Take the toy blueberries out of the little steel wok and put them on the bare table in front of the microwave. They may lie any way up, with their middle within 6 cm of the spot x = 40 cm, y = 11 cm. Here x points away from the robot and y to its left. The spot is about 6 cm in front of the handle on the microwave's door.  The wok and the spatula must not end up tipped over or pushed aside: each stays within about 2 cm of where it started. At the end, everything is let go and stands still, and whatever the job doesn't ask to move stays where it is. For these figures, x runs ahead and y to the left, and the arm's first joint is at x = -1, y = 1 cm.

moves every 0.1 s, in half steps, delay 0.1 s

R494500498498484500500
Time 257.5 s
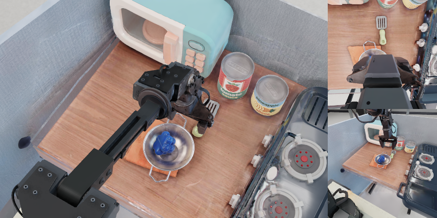C564 R510688335512599504413508548056

R486498495498472504500
R481498493498466504500
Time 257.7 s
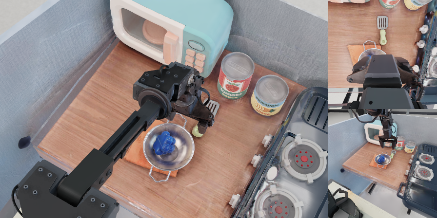C564 R510689334512599503410509542056

R479500491498468504500
R476496494498468504500
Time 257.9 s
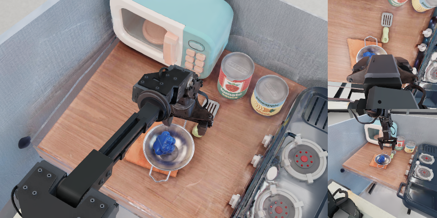C564 R509689333510599502405509530056

R476496494500466504500
R473500492500466504500
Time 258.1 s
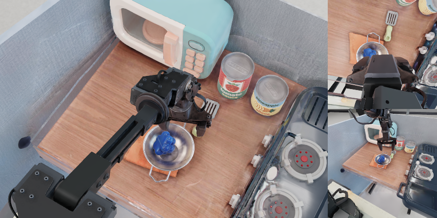C564 R508690332509600502402508518056

R469500492500466504500
R470504494500464504500
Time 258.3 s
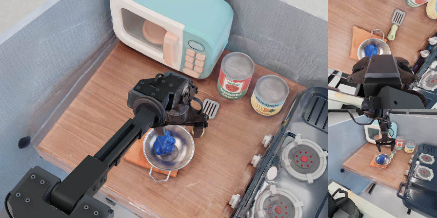C564 R506690331507600502400507506056

R474508496500464504500
R480514499498466504500
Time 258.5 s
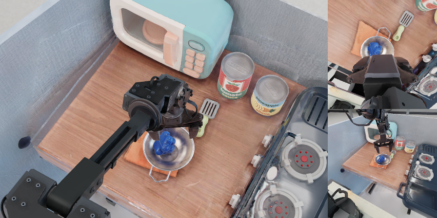C564 R504691330506600501400506492056

R486516501498466504500
R488516503498466504500
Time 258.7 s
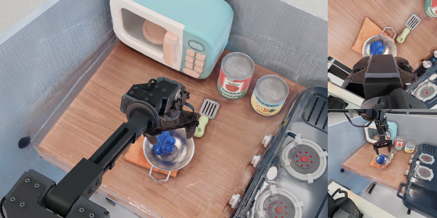C564 R503692330505600501402505479056

R490516501498470504500
R492512501500480504500
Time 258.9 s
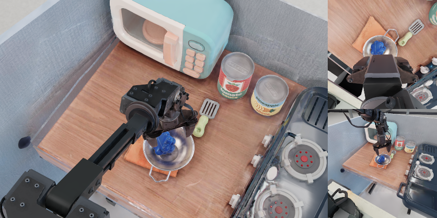C564 R502693330505600502405505470056

R492512501498478504500
R494514500496470504500
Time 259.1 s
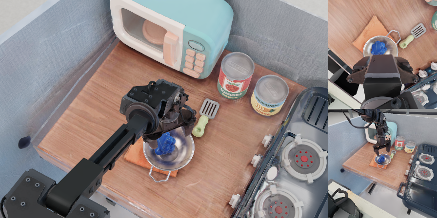C564 R502694330504600502409504459056

R494512502498482504500
R494510502498482504500
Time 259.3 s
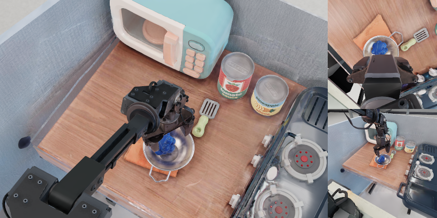C564 R502695330503600500413503451056

R494508502498470504500
R494506502500480504500
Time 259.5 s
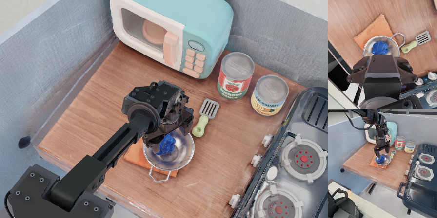C564 R502696330503600500416502446056

R494502502
R494500502
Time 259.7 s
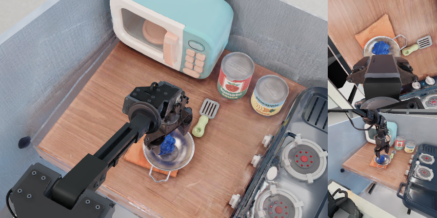C564 R502697330502600499421501438056

R496500502
hold
R496500502
R496500502
R496500502
R496500502
R496500502
R496500502
R496500502
R496500502
R496500502
R496500502
R496498502
R496500502
R496500502
R496500502
R496500502
R496500502
R496500502
R496500502
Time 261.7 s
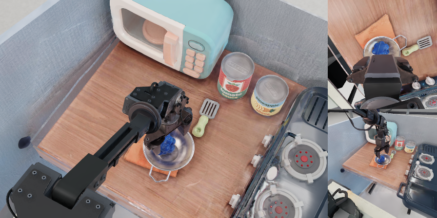C564 R501697330501600499421501438056

hold
hold
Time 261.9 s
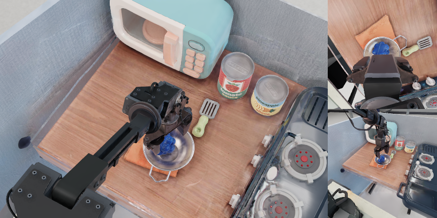C564 R501697330501600500421501439056

hold
R496508506
R493518511
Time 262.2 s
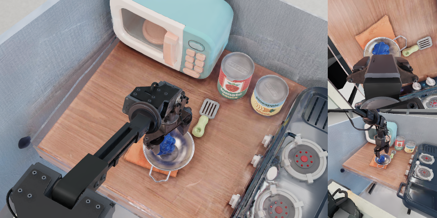C564 R501697330501600500421501439056

R492538507
R494550502
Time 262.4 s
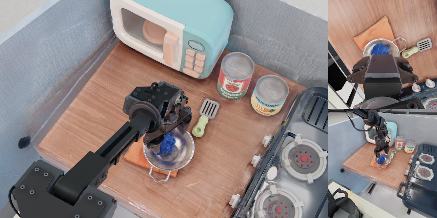C564 R501699331501600501421502438056

R494548498
R494538496
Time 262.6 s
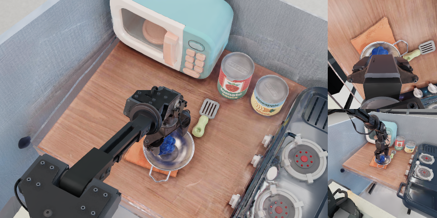C564 R501704332501600501421502438056

R496524498
R496514498
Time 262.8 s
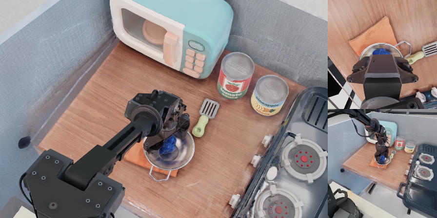C564 R501707332501600501421501438056

R498506500498502500464
R496504500498502500464
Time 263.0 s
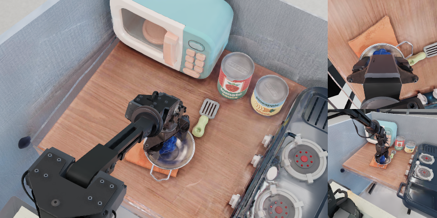C564 R501708332501600500421501438056

R496502500500500500476
R498500500500500500476
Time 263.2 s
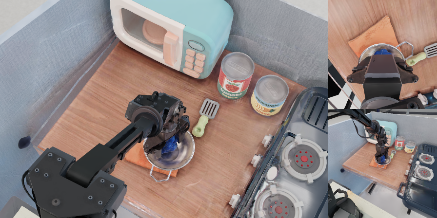C564 R501708332501600500421501438045

R498502500498500500476
R496476502
R496450502
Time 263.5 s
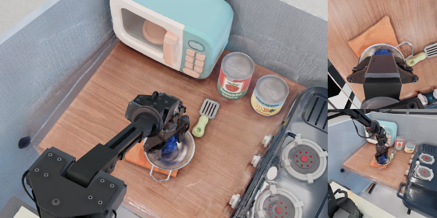C564 R501708332501600500421500438045

R497430516
R496418530
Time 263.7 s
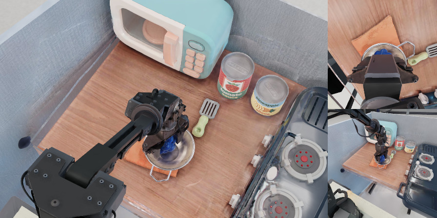C564 R500707331499600497422497438045

R498442524
R497476510
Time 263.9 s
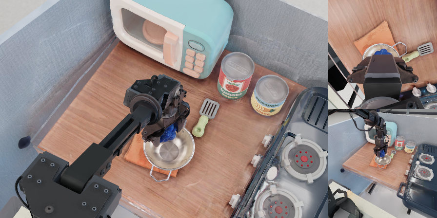C564 R500699334499600497421497439045

R498494500
R498494500
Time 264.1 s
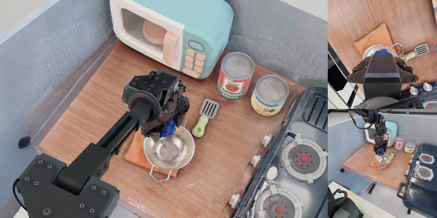C564 R500697335499600499421499438045

R498494500
R498494500
R498494500
R498494500
R498494500
R500494502
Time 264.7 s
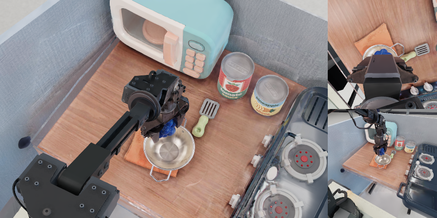C564 R500697335499600498421498438045

hold
hold
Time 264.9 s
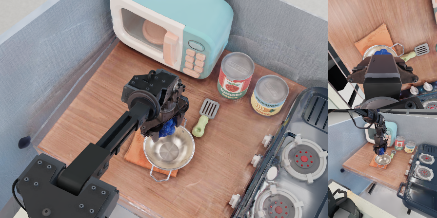C564 R500697335499600499421498439045

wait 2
R492494527502516500490
R484490555502532500490
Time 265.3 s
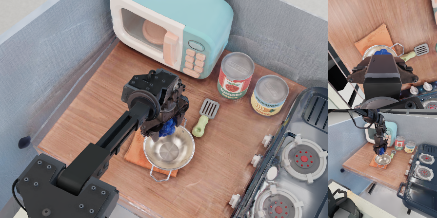C564 R500697335499600499421499439045

R477500572500532500490
R473516572496528502490
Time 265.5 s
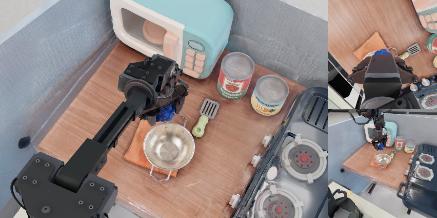C564 R499692342501600503412502452045

R476522560496520502490
R480534556498520500490
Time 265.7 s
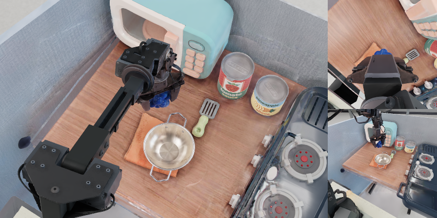C564 R496693349500600503408501462045

R482548553496526500490
R483550547496522502490
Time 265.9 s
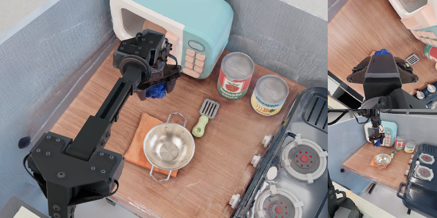C564 R495694353500600503405501468045

R486560533496526502490
R492570523496536500490
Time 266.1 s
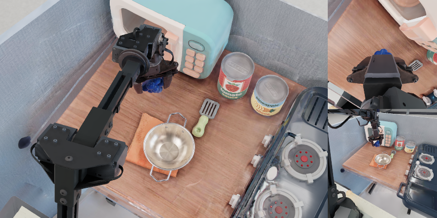C564 R494698359500600503403501476045

R495566512496522500490
R494554506
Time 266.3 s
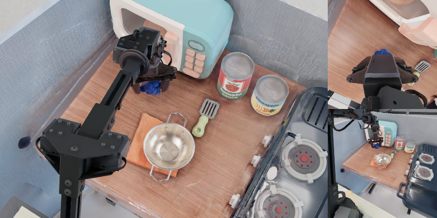C564 R492705361499600501400499491045

R498534502
R500522498
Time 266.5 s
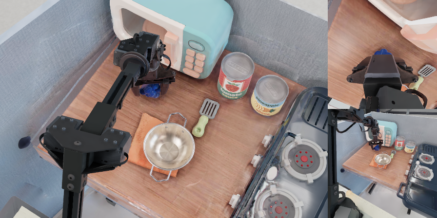C564 R492708361499600501400499492045

R502514498500500500514
R500510500500500500512
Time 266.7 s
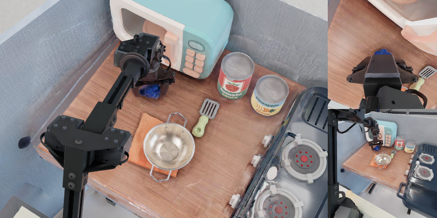C564 R492709362499600501400499492045

R500510498498498500510
R500508498
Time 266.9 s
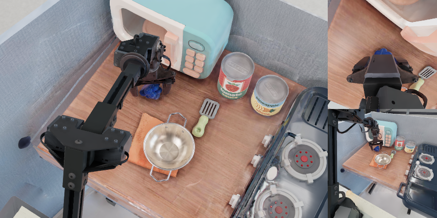C564 R492709362499600502400500492055

R498510498
R498510498
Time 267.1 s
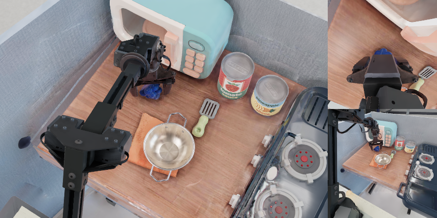C564 R492709362499600502400499492056

R500510496
R500478494
R500448494
R495424484
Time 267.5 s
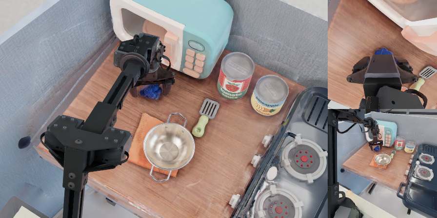C564 R492709361499600499400499492056

R495410478
R497440484
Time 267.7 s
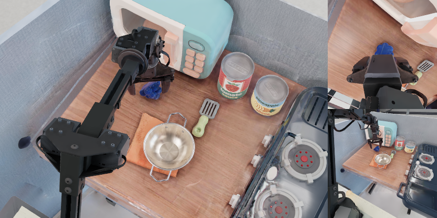C564 R491701360498600499400498491056

R500478494
R502504496
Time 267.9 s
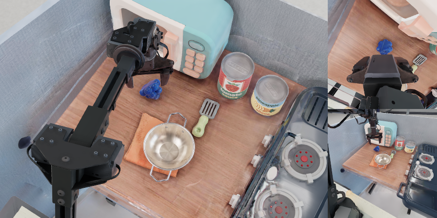C564 R491695359499600502400499491056

R502506496
R502508496
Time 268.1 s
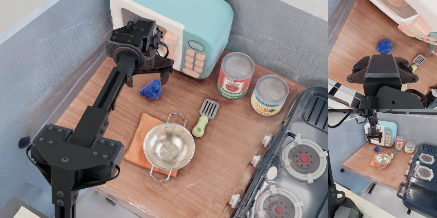C564 R491694359499600502400499491056

R502506496
R502506496
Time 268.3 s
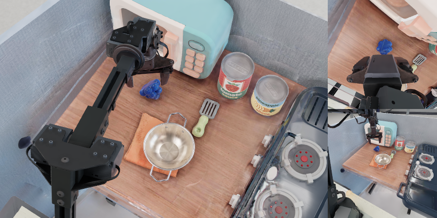C564 R491694359499600502400499491056

R502506496
R502506496
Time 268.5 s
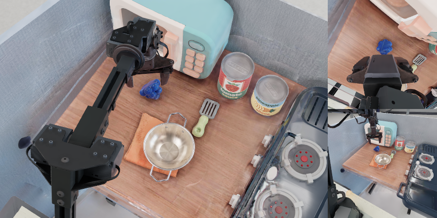C564 R491694359499600502400499491056

R502506496
R502504498
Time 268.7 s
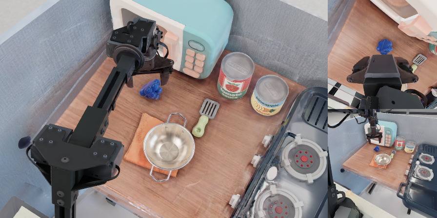C564 R491694359499600502400499491056

R502506498
R502504498
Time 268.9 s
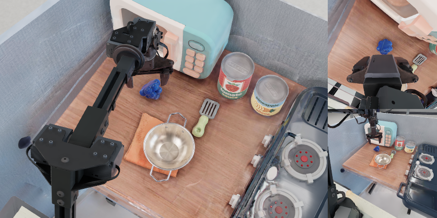C564 R491695359499600502400499491056

R502504498
hold
